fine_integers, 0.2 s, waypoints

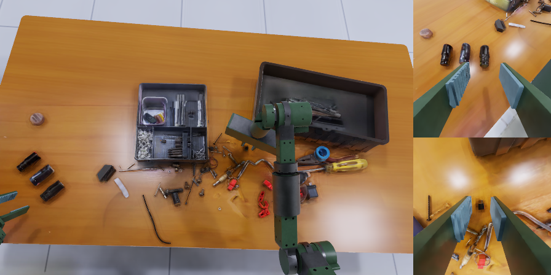R 575 -295 35, 15 -8 -98, -48 -88 0, 27. L 429 318 94, 43 -51 -75, -76 -65 0, 43. Camera 242 -58 918, 37 -12 -92, -9 -99 9
57452,-29534,3452,29906,-7627,2638,2672,42873,31802,9356,24395,-11247,9270,4316

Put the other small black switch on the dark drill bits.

57447,-29416,2114,29843,-7825,2616,2638,42888,31807,9362,24386,-11260,9266,4260
